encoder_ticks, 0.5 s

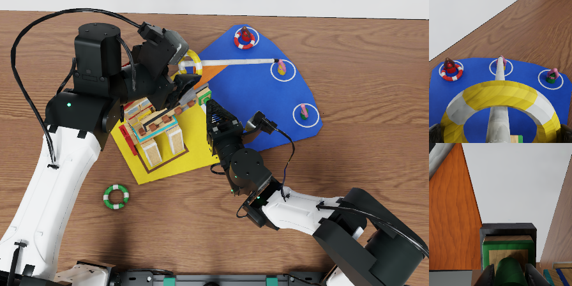R joints 47 99 35 63 24 91, 363 26 196, 93 37 0, 0 -1 -100, 18. L joints -11 82 76 -27 38 21, 383 77 314, 55 -72 -43, -79 -61 1, 60. Camera 15 40 893, 36 -3 -93, 0 -100 3
2578,3176,2449,2766,2323,3082,18,1919,2981,2911,1745,2475,2283,60

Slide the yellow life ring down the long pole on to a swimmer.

2582,3176,2450,2773,2332,3081,16,1918,2981,2909,1745,2470,2278,20
